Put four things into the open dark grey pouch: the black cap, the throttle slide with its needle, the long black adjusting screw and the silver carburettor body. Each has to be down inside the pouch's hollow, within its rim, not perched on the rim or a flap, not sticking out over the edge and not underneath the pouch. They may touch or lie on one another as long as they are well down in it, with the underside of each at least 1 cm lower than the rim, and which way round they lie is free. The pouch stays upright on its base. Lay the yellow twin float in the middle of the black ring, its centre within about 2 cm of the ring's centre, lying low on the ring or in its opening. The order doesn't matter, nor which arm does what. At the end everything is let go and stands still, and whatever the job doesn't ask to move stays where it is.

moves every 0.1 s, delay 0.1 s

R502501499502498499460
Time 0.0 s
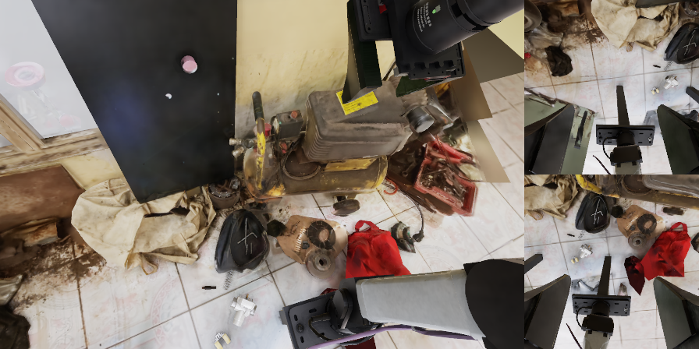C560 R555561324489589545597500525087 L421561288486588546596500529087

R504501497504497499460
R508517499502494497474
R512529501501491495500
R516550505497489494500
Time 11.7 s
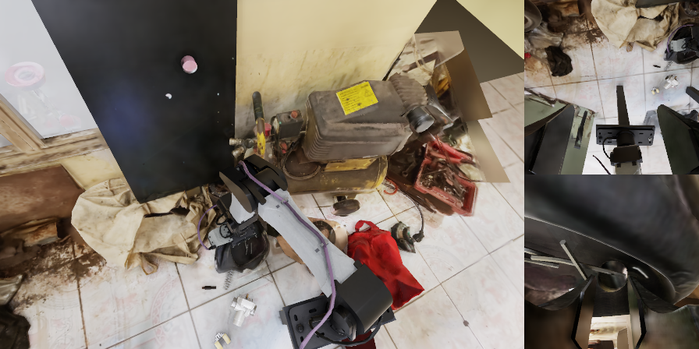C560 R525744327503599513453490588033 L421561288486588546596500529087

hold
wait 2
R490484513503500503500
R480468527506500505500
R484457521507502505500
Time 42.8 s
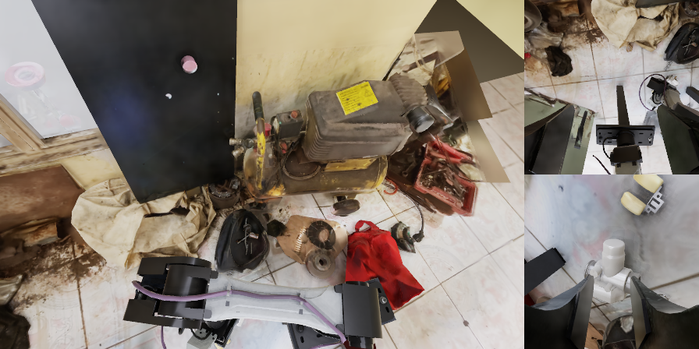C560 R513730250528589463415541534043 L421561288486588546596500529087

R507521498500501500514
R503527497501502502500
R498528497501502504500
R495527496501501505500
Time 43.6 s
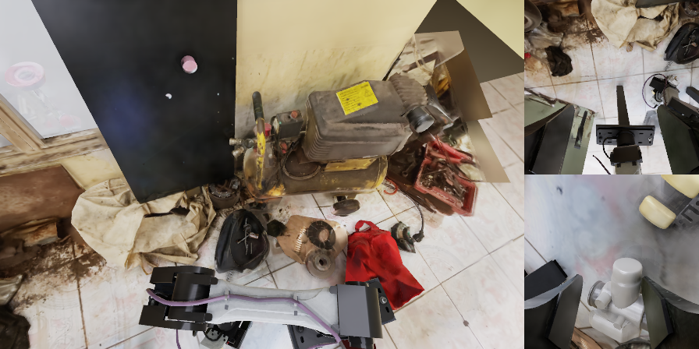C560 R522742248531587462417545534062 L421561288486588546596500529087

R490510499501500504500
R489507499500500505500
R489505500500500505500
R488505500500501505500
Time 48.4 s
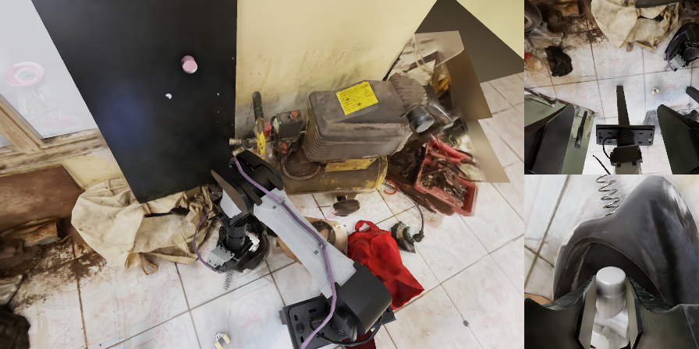C560 R518739302499592460419522554029 L421561288486588546596500529087

R509498498499498497490
R507498499499499497490
R505498500
R504498501
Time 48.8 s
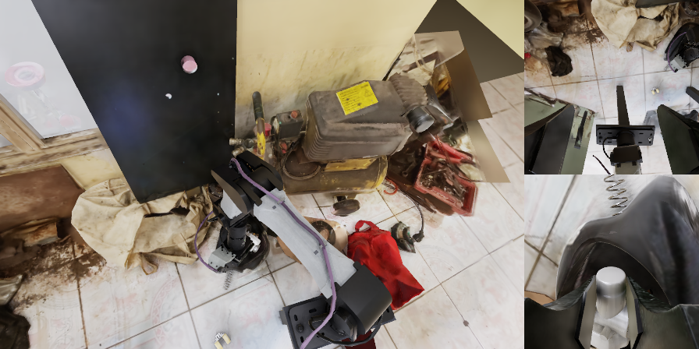C560 R519739301501591459418524552029 L421561288486588546596500529087

R502498501
R500498502
R499499502
R498499502
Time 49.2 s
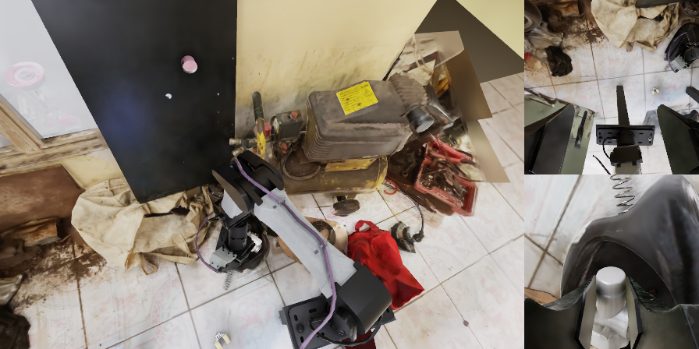C560 R520738301502591458418526551029 L421561288486588546596500529087

R498499502
R498499502
hold
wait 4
R499499501500500500524
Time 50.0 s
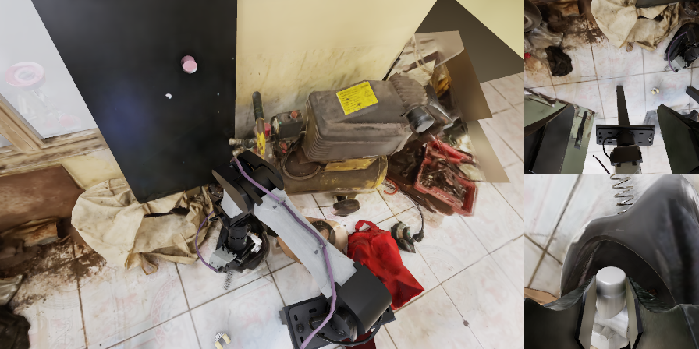C560 R520738301502591458418526551029 L421561288486588546596500529087

R500500501500500500523
R500500500500500500521
R498500502
R496501502
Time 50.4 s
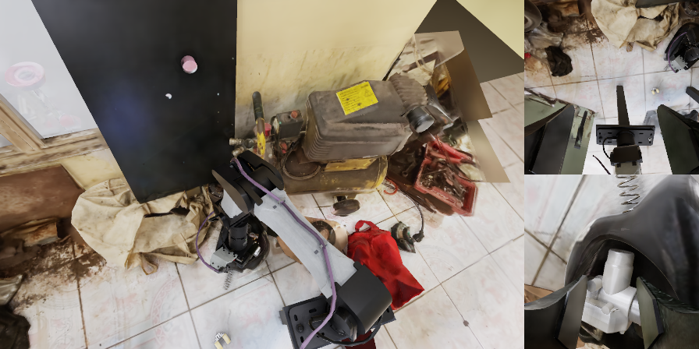C560 R521738300505591458418528551051 L421561288486588546596500529087

R496501502
R496501502
R496501503
R496501503
R496501503
R496501502
R496501502
R496501502
R496501502
R497501501
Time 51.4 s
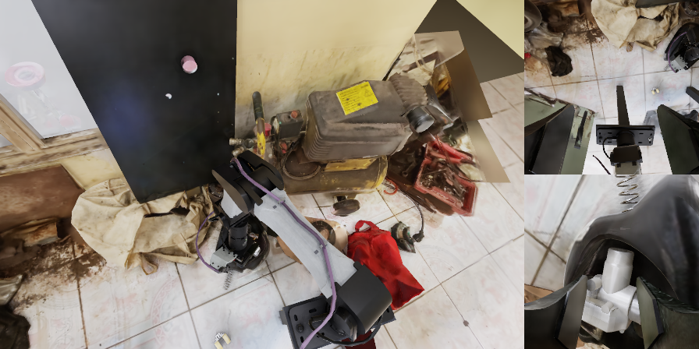C560 R521738301504591458418527551051 L421561288486588546596500529087

R497500501
R498500500
R498500500
hold
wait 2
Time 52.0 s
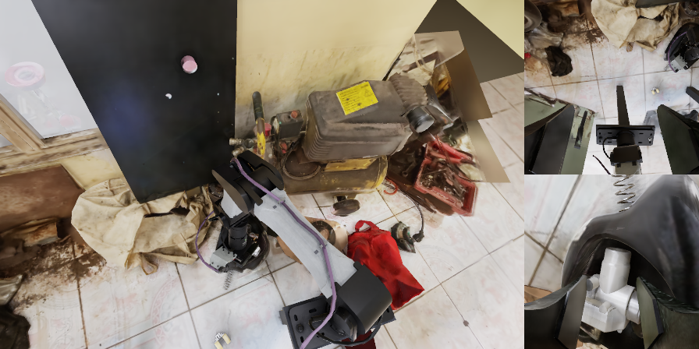C560 R521738301503591459418526551051 L421561288486588546596500529087

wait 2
R490486511502500502500
R479472523505500504500
R478463521504499504500
R481461515503499503500
R486468498500498504500
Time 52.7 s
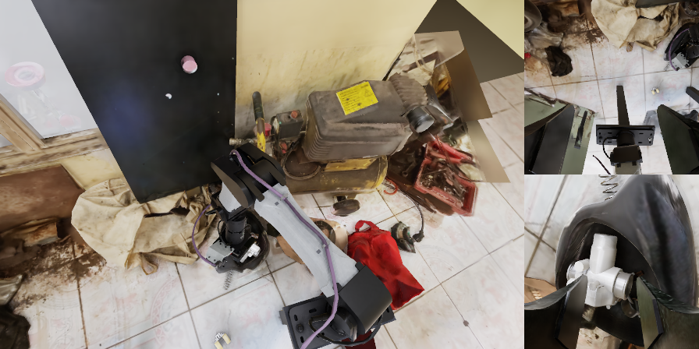C560 R516731306500593463417521552051 L421561288486588546596500529087

R490476482498497504500
R487487461495493508500
R481493449495491512500
R486504427492487514500
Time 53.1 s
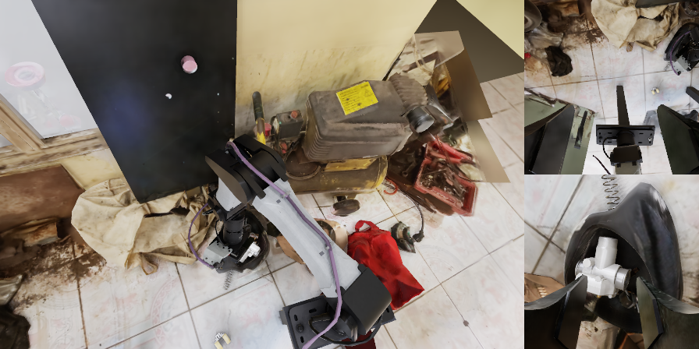C560 R514724300498591460415519549051 L421561288486588546596500529087

R490511413489484515500
R490512409487481515500
R490512409486479515500
R494511412485477513500
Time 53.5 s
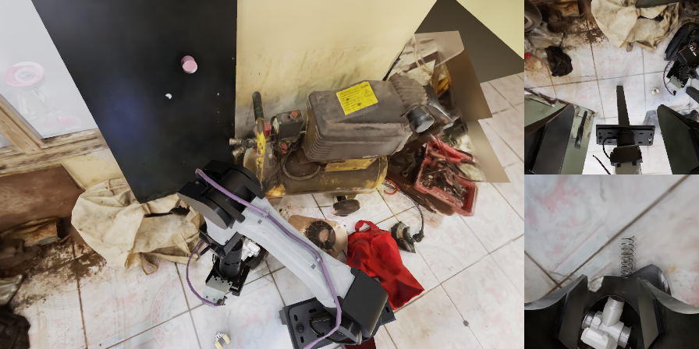C560 R510725274496586450406513530051 L421561288486588546596500529087

R499509415484476510500
R502508425485478508500
R505508432486479506500
R506509443487482505500
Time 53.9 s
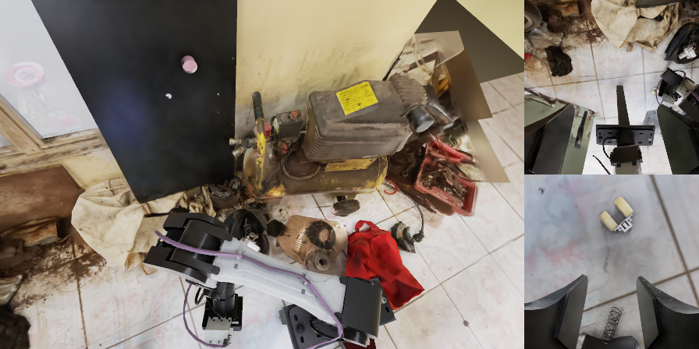C560 R508726248504579438400506502051 L421561288486588546596500529087

R507510451489484503500
R505512464491488502500
R505514473493491502500
R509514484495495500500
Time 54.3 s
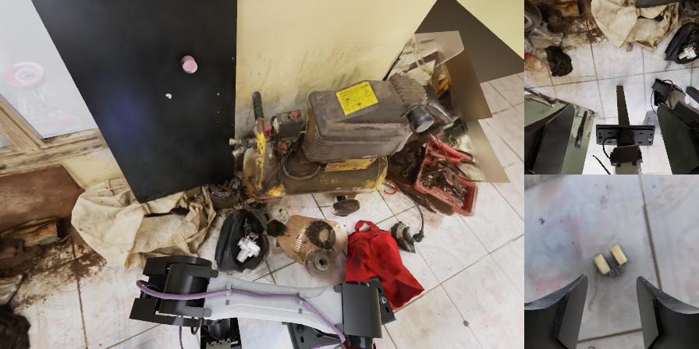C560 R506729234511574433401501485051 L421561288486588546596500529087

R516514490496497498500
R518511494497498497500
R518508495498498497500
R516505495498498498500
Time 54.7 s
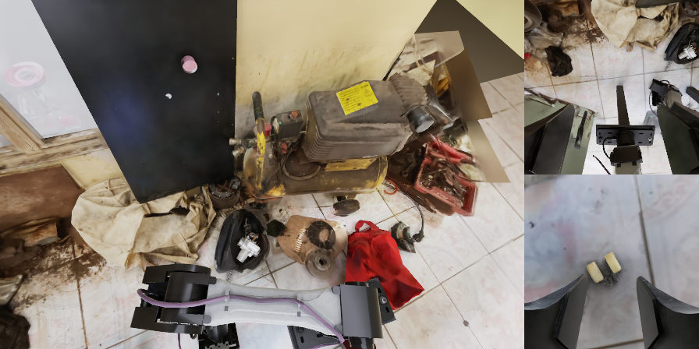C560 R506732232511573432401499483051 L421561288486588546596500529087

R515504495498498498500
R515504495498498498500
R513504495498498498500
R512504496498498498500
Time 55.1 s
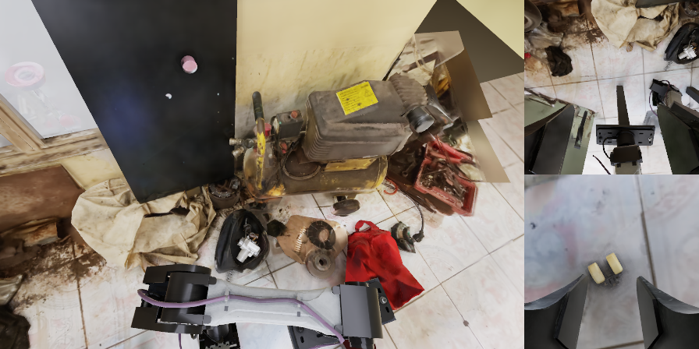C560 R507732232512572432401500483051 L421561288486588546596500529087

R508502497
R504500498
R502499499
hold
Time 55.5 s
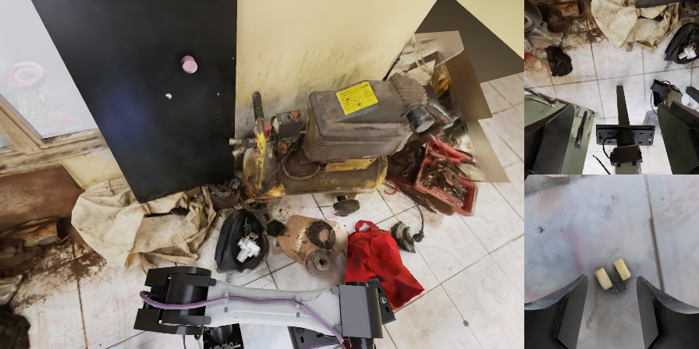C560 R509733231513571431402500482051 L421561288486588546596500529087

hold
hold
R505505501500499498521
R509510501500497497521
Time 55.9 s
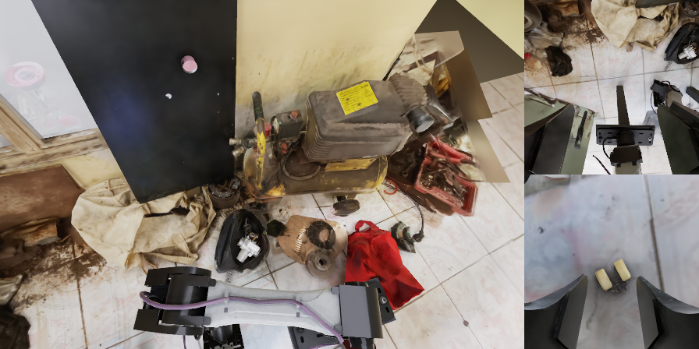C560 R509733231514571431402500481055 L421561288486588546596500529087

R505518501500495498512
R502522502500494499500
R501523502501494499500
R503521503501495499500
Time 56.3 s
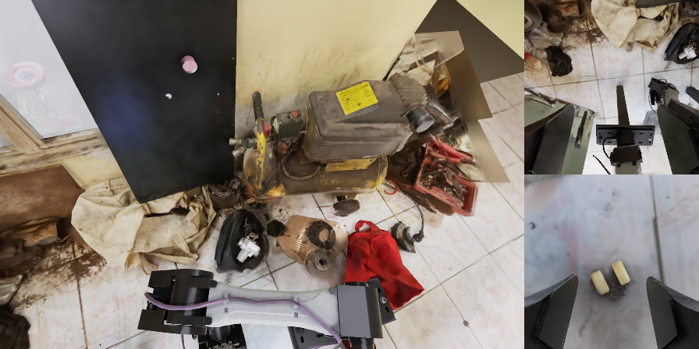C560 R508739231516570431403500477072 L421561288486588546596500529087

R506518503502496498500
R507517503502497498500
R508514503502498498500
R507512503502499498500
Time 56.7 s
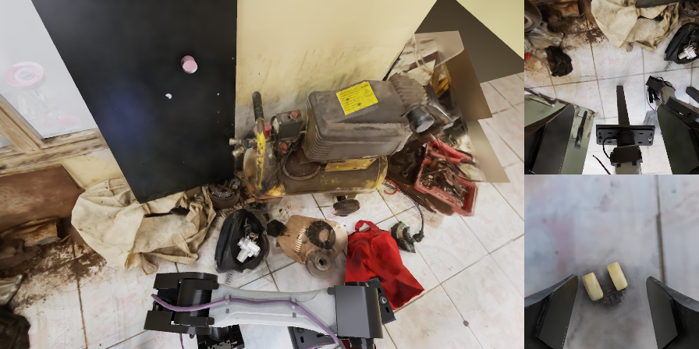C560 R507745230517570431403499474072 L421561288486588546596500529087

R507507503502499498500
R506504504503499498500
R504502504503499498500
R503502504
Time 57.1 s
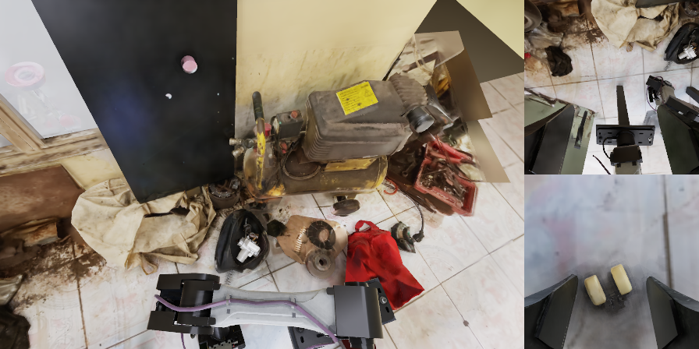C560 R509746230518570431403499474072 L421561288486588546596500529087

R503502504
R503502504
R503502504
R502502503
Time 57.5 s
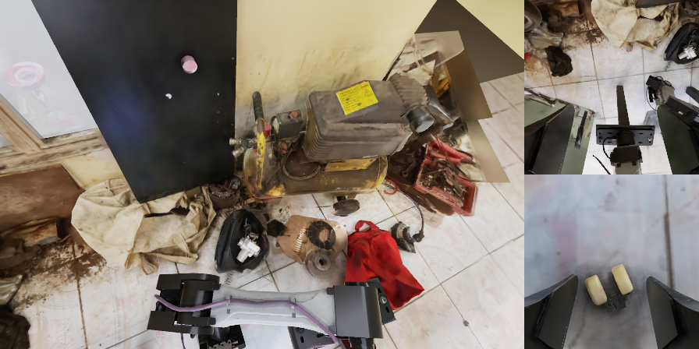C560 R509746231519570431404500474072 L421561288486588546596500529087

R502502502
R501501502
hold
hold
